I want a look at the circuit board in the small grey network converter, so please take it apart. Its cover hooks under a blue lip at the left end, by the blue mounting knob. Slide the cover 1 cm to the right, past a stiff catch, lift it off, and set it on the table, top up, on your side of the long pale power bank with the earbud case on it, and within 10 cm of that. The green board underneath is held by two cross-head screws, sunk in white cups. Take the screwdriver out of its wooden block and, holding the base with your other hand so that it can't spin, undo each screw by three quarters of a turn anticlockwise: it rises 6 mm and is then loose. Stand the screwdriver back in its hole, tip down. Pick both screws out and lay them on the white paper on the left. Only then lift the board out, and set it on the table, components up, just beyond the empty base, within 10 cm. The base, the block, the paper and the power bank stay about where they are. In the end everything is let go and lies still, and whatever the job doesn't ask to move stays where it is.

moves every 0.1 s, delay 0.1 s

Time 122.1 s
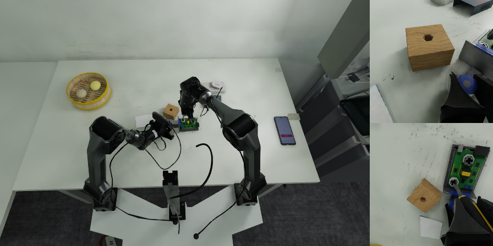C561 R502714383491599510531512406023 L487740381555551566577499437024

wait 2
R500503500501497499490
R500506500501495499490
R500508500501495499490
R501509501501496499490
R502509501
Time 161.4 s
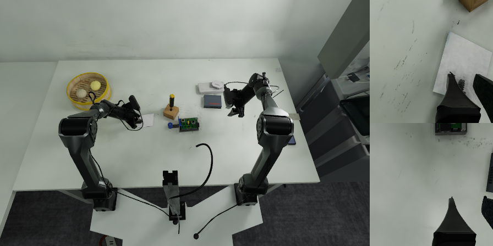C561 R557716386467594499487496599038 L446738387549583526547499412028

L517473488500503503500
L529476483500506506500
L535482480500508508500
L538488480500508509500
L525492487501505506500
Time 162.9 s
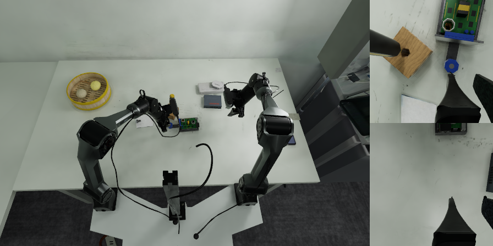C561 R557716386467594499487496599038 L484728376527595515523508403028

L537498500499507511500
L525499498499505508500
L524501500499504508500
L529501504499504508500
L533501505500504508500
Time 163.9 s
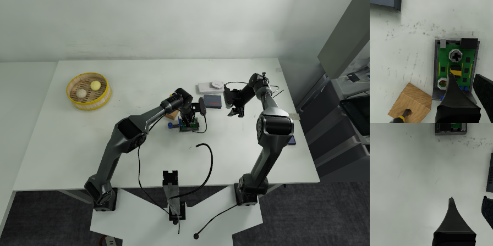C561 R557716386467594499487496599038 L509729380513599510511509401028

L509502504
L507501503
L506501502
L506501501
L507501501
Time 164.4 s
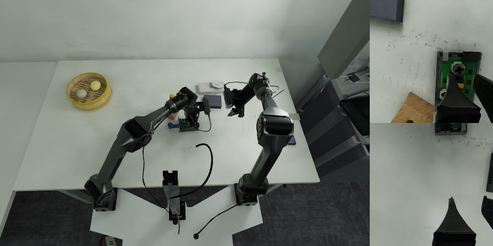C561 R557716386467594499487496599038 L513730382513599510511509401028

L505501501
hold
hold
hold
L498499500
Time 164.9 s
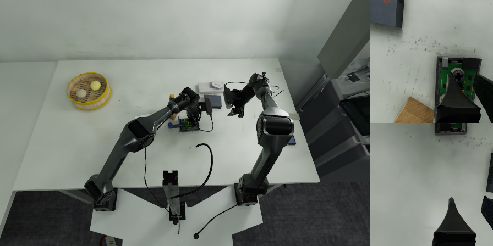C561 R557716386467594499487496599038 L515731382513599510511509401028

hold
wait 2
L500502500
L500504501
L500507501500500501500
L500510502
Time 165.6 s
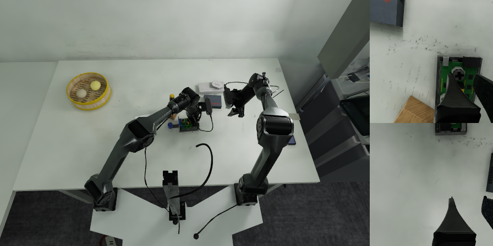C561 R557716386467594499487496599038 L515731382512599510511509401028

L501511502499500501500
L501509502
L501508503
L501507503500500501500
L501505503
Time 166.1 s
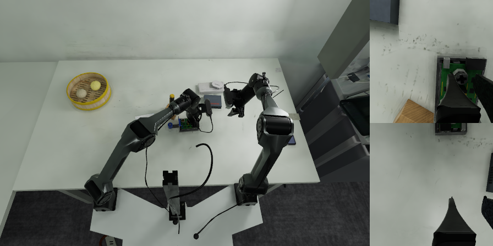C561 R557716386467594499487496599038 L514735382510599509511508401028

L500503502
hold
hold
hold
L500500501500500500471
L500500501500500500471
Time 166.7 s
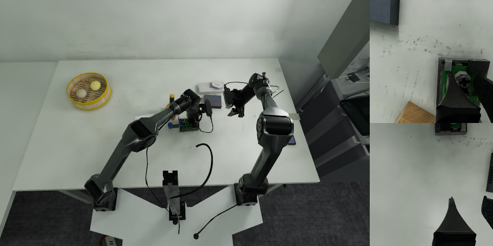C561 R557716386467594499487496599038 L515735383510599509510508401016

L500500501500500500484
L500501501500500499485
L500500501500500500485
hold
hold
hold
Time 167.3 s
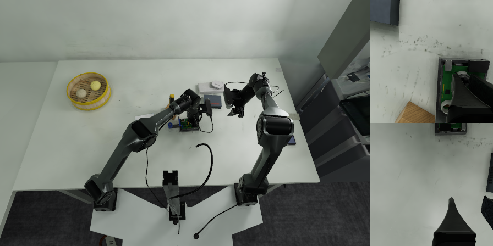C561 R557716386467594499487496599038 L515735383510599509510508401015

hold
L500498500
L499495500500500499490
L499488500501500498490
L499482500502500497490
L498471500504500495490
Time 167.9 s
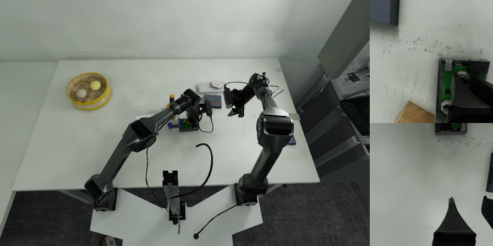C561 R557716386467594499487496599038 L514735382510599509510508401015

L498462500505500494490
L488465498505498490490
L478471496504496488490
R497500499 L468484497503495487490
R493500499 L464492499502494486490
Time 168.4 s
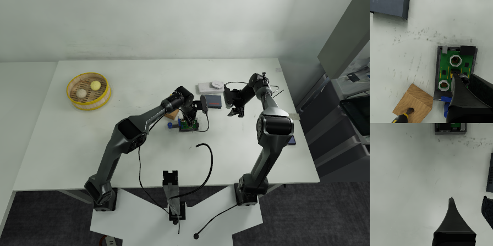C561 R557716386467594499487496599038 L507724380518597514515511402015

R489500499 L463496500501494486490
R481501498499501500500 L463497502501494486490
R473502498 L462497504501493486490
R469503497499501500500 L462497505501493486490
R464505497 L462497507501493486490
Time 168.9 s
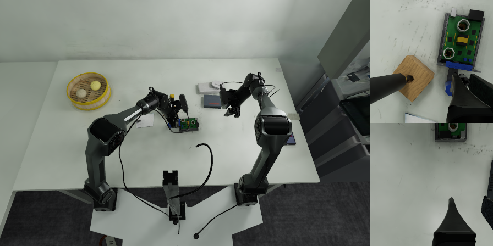C561 R550716385467594498488497599038 L489726379533593515526506404015

R460506496 L462497508502494486490
R458507496 L462497509502494486490
R470506497 L476495507502496490490
R470508497499501500500 L476497509502496492490
R465509496 L472499510502495492490
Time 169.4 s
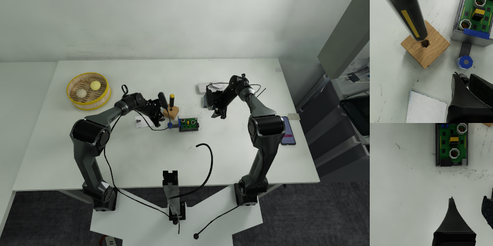C561 R536717384467594498487498599038 L476727382545588517533501406015

R461510496 L466502511501495491490
R458511497 L466507512501496493490
R461511498 L471510511502498495490
R465509499 L476514508
R474505501 L485514504
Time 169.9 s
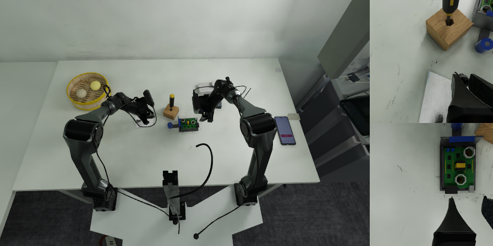C561 R521722381468595495487500599038 L462729387551583522538501408015

R480505502 L488513502
R483505502501501502500 L490513502
R484505502 L491512501
R486504502 L492512501
R487504502 L494510500
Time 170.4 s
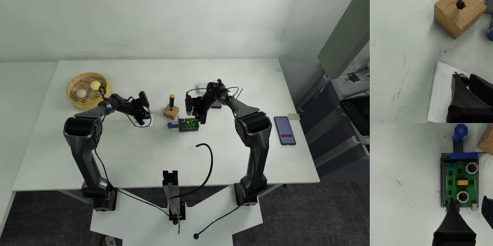C561 R515725380467594495488501599038 L457734389551583522537501407015

R489503503 L494509500
R491502503 L496506499
R492502502 L498507499
R491503502 L499508498
R492504502 L499509498
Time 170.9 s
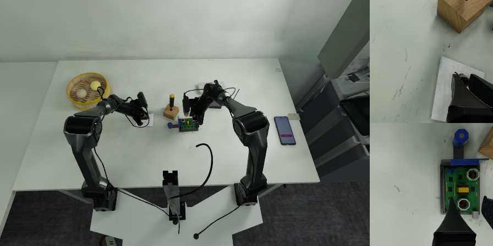C561 R512726380467594495488501599038 L456736389552583521537501407015

R493503502 L499507498
R495501502 L499504499
R496500502 L499503499
R497499502 L500503499
R497499502 L500503499
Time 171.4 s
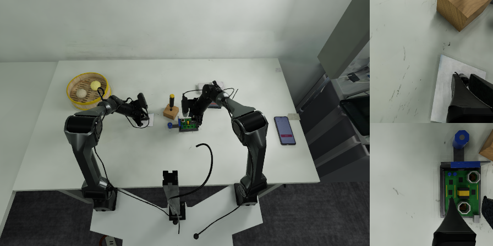C561 R512727380467594496488500599038 L455737389552583521537500407015

R497499501
R498500501
hold
hold
hold
